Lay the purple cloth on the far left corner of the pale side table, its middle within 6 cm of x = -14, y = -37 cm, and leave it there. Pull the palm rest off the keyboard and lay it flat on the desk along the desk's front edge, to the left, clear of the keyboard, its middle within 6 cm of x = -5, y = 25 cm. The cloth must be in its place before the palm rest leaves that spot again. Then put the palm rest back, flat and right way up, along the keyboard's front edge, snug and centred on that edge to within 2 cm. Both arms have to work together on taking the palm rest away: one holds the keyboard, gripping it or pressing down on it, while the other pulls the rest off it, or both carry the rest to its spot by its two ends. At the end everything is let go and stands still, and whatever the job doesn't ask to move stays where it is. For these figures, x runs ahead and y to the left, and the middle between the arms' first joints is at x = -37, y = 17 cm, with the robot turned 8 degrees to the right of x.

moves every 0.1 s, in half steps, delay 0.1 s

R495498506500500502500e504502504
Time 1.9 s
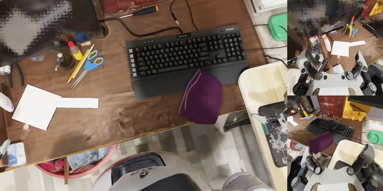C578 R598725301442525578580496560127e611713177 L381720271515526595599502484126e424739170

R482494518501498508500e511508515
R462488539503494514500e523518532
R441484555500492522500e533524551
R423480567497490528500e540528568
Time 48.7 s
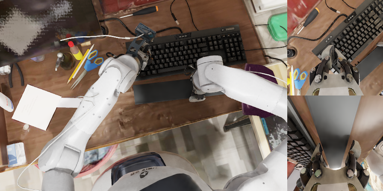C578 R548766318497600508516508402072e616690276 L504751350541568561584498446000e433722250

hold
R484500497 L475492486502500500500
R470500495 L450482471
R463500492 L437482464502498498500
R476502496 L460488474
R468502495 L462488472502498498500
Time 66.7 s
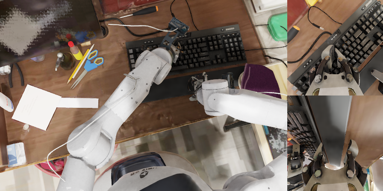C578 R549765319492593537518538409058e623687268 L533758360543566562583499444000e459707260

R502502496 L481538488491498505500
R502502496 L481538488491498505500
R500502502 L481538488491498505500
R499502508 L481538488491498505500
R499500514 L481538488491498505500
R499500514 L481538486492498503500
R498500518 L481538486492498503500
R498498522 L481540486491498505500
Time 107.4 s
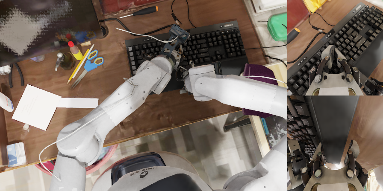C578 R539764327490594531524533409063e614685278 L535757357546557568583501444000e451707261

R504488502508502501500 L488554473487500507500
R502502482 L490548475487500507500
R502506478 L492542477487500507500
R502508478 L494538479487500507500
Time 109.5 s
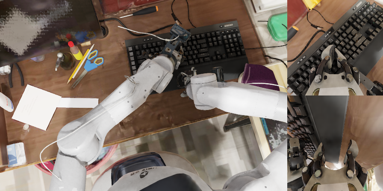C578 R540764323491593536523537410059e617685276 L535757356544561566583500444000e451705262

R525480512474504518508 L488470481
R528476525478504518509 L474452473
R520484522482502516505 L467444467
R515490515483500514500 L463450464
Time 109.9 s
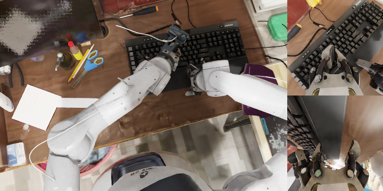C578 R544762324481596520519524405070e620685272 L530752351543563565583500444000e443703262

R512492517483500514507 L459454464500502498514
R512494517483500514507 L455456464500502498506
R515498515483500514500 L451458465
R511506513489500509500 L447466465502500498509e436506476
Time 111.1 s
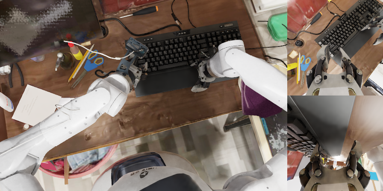C578 R548763328468595503518510402079e620686271 L498737333542562566584500446032e406702248

L434486472500498498509
L461490482
Re498488502 L462488480502498500515
Re498486502 L448486473502498498515
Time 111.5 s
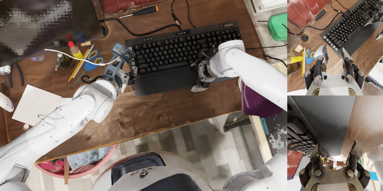C578 R547763328468595503519510402079e620686271 L487735329542561567585500447046e398702241

L432484472500498498509
L461490482
L461488482502498500514e477502464
L450486473502498498514
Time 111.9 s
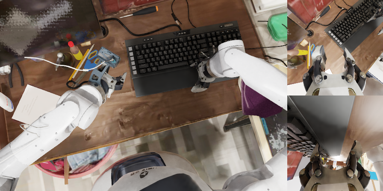C578 R548763328468595503519509402079e620684272 L477733324541561567586499448059e391700233

L432484472502496498509
L459488482
L461488482502500500515
L450486473502500498515
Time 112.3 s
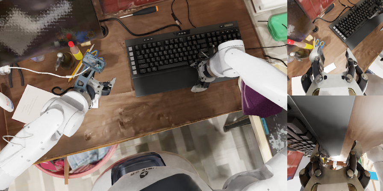C578 R548763328468595503519510402079e620684272 L467731320541561568586499450073e385698223

L432484474502496500509
L459488482
Re498488502 L461488482502498500515e488494459
Re498486502 L450486475502500498515e483486444
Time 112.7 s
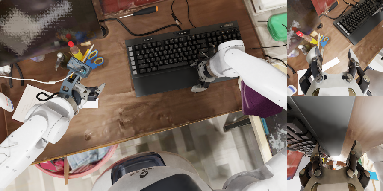C578 R547763328468595503518510402079e620684272 L457729316540560569587500451087e381694214

L432484472502498498509
L458488482
L459490482500498500514
L450488475500498498514
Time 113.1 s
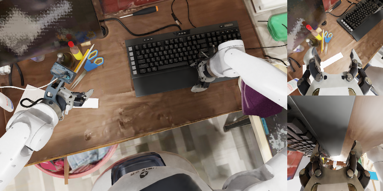C578 R548763328468595503518510402079e620683272 L446727311540560570587499451101e378690203

L436486476502496500510
L459490482
L469492485502498502515
L471492485502498500514
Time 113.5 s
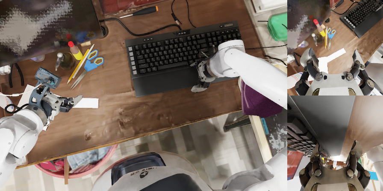C578 R548763328468595503518510402079e620683272 L437725307539559571588499453115e377684195

L469492485500500500509
L475494488
Re498488502 L478494494
Re498486502 L484496495
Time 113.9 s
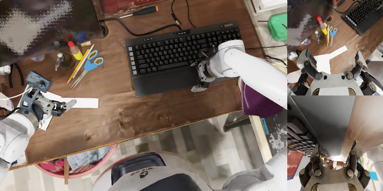C578 R547763328468595503518510402079e620682272 L431724304539559571588499453126e377680190

L486496495502498500500
L488496495
L490498495
L493496493
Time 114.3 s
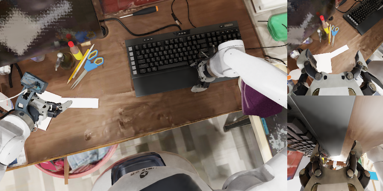C578 R548763328468595503518510402079e619681272 L428723304538559571589499453126e377678188

L490496495
L494498497
hold
hold
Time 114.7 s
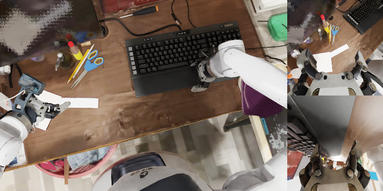C578 R548763328468595503518510402079e619681272 L427723303538559571588499453126e377677186

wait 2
R500506500
R500510500
R502512498
R502512498
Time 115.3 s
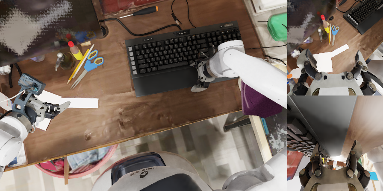C578 R547764328468595504519510402079e619681273 L427723303538559571588499453126e377677186

R500514498
R500514498
R500500500
R500500500500500500500
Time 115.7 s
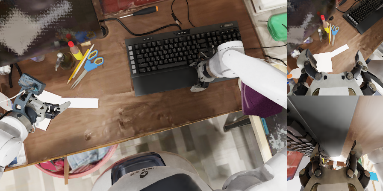C578 R547765329467594504518510402079e619682273 L427723303538559571588499453126e377677186

hold
hold
hold
R500506496
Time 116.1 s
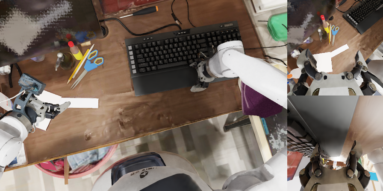C578 R547765329467594504519510402079e619682273 L427723303538559571588499453126e377677186

R501510492
R503512486
R504516482
R504518478
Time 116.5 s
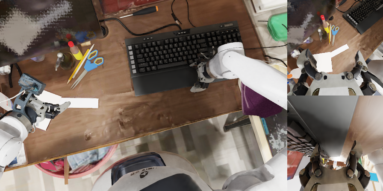C578 R547765328467594506518512402079e620682272 L427723303538559571588499453126e377677186

R506518474
R506518474
R507518472494498497500
R507518469494498497500
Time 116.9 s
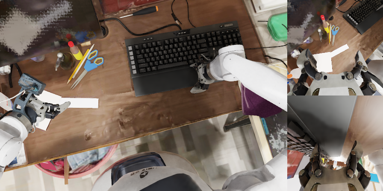C578 R547766328466594507517514402082e621683271 L427723303538559571588499453126e377677186

R505518468494498497500
R505518468492498497500
R505518466492496499500
R505518466492496499500
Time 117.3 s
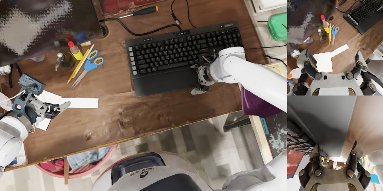C578 R548766327467594508517514402082e621683270 L427723303538559571588499453126e377677186

R505518468492498497500e502494498
R505518470492498497500e500492500
R505518472492496497500
R502518474492496499500
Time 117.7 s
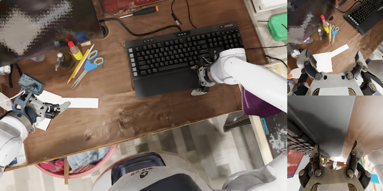C578 R548766326467594508517514402082e622682269 L427723303538559571588499453126e377677186

R502518474492496499500
R502518474492496497500
R502518474492498497500
R502518474492498499500
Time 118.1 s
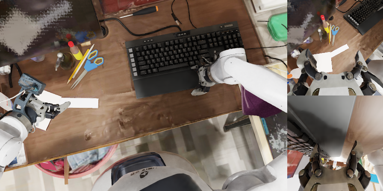C578 R548766326467594508517514402082e622682269 L427723303538559571588499453126e377677186

R502518474492496499500
R502518474492496499500
R502518474492498497500
R502518474492498497500
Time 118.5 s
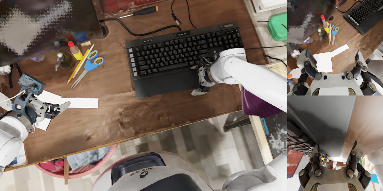C578 R548766326466594508517514402082e622682269 L427723303538559571588499453126e377677187

R501510484492496497500 L525506514498500500481
R501504492492496499500 L549512531496502502481
R500498502494498499500 L569512539496506502487
L540504526
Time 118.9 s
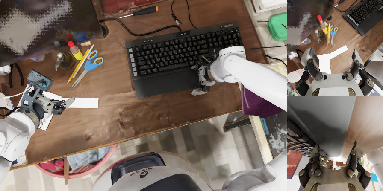C578 R548765326467594505518512402082e621681270 L433725306538561570588499453108e377682193

R500492498 L540506524498504500479
R498482496 L549514533496504502479
R496474496 L569514537494506501487
R496482496 L540508524
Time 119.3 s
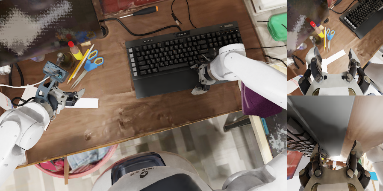C578 R548763326467594504518510402080e620680271 L442727312538563567587499451088e378690204

R494492497506500497495 L540506524498504500479e518534546
R492498495511502493495 L547514533496502502479e524542561
R491496491511502491500 L567516536494504499487
R495498491505500494500 L542510524
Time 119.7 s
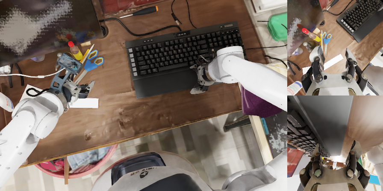C578 R547761325471595509517515403076e621679270 L452729318539565565586499449068e382697215

R491500493505498494494 L540508524498504502479
R489502493509500493494 L549514533496504504479
R487500489511500491500 L567516536494506501487
R493500491507500495500 L540510522
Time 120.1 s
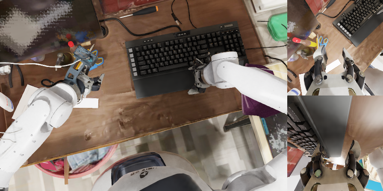C578 R545761325476596515517520403071e620679271 L461731323540567562585499447048e387701226

R491500491507500495495 L538510522498502502479
R491502493509502493495 L549514531496502504479
R485502489509500491500 L569518533494506503487e555522561
R491502491505500494500 L540510522e537518536
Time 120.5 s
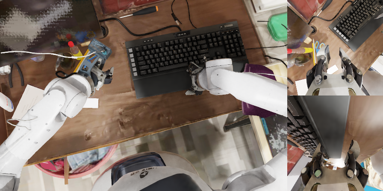C578 R543761324480596522517525405066e619678272 L471734329540570560584499445028e394703235

R491504491505498494495 L542510520498502500495
R493506493509500493495 L550516529500500500495
R489506489509500493500 L570520529
R493506489505500494500 L542512518
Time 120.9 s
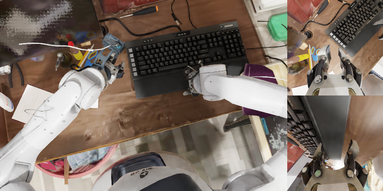C578 R541761323485595527518530406062e617677274 L480737334540570559583499445023e402706243

R495506493504498496500 L542512518498500500494
R494508495505498494500 L552514527500498500495
R492510495505500494500 L570518527
R494508495 L543512516
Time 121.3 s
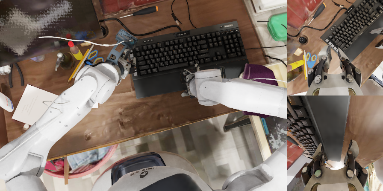C578 R540762323488594531519533408062e615677276 L490739339540570559584498445018e410707249

R497508494504498496500 L541512518498502502495e542510520
R496510498507498495500 L552516527500500502495e556512525
R492512495505498494500 L572520525
R496508496 L543516514
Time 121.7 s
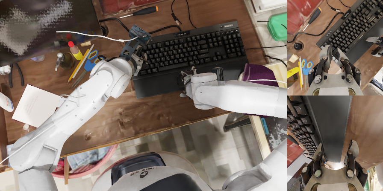C578 R539763323490593536520537409062e613676278 L500742343540570559583499445014e420709253

R499504494 L541514518
R500504496 L552516527
R500504496 L570518527
R502502496 L543512516
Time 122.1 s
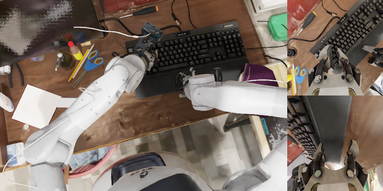C578 R538764323491593536521537409062e612676279 L510745347540570559583499445014e429709257

L541512518500502500493
L552516525500500500493
L568518526
L543512516
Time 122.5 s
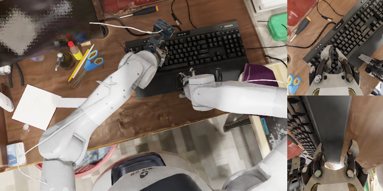C578 R538764323491593536521537409062e612676279 L520748352540570559583498445005e440708260

L533514515500500502496
L534518519
L543516514
L533512513
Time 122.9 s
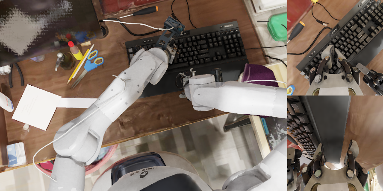C578 R539764322491593536521537409062e613677279 L528751355540570559583498445000e451706262

L521510510
L512512505
L504516502
L504516500
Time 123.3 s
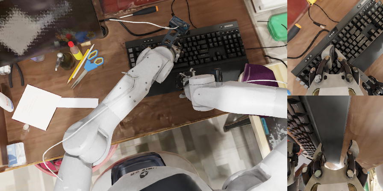C578 R539764322491593536521537409062e613677279 L532754357540570559584498445000e457704262

L504516496
L504514496
L504514496
L504514498
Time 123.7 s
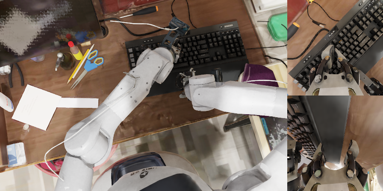C578 R539764322491593536521537409062e613677279 L532756357540570559584499445000e458705261

L504514498
L504508498
L504504496
L502504496
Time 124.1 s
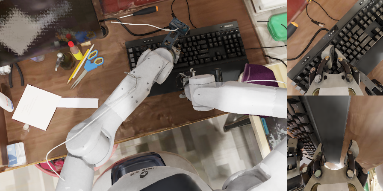C578 R539764322491593536521537409062e613677279 L532758358540570559584499445000e459705261

L502504496
L502504496
L502504496
L502504496
L502504496
R498500502 L503512494
R497502506 L501522490
R497502508 L501530488
R497500508 L497538486
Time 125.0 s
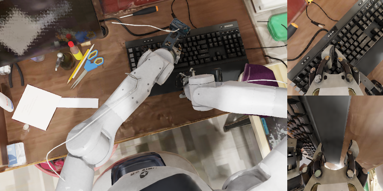C578 R539765323491593536521537409062e612677279 L533757358541569560583499445000e459705261

R497500508 L494546483494500503500
R497500510 L490554479492500503500
R497496514 L490554477492500503500
R500500500 L500500500500500500500
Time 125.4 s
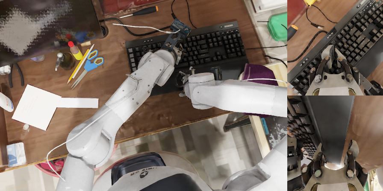C578 R538765324491593536521537409062e612677279 L534757358542566562583499444000e459706261

R500500500
L497506508
L497506508
L494506503e502500500
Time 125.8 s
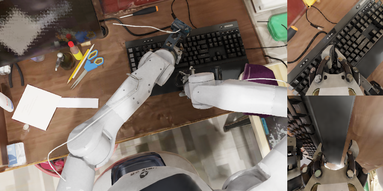C578 R538765324491593536521537409061e612677279 L535757358542567561583499444000e459706261

L494506501
L494506501
L494506499
L494506499
